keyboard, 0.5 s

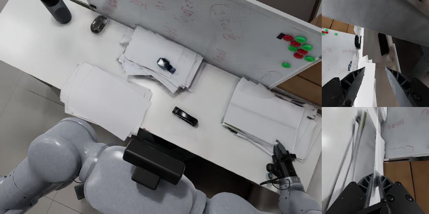R 475 1090 32, -3 38 92, 18 -91 38, 7. L -200 1163 24, 81 34 47, -20 93 -32, 49. Camera 1148, 0 99 16, 100 0 0

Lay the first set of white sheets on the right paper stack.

R> a2 f9 s2 k4 j2 x7
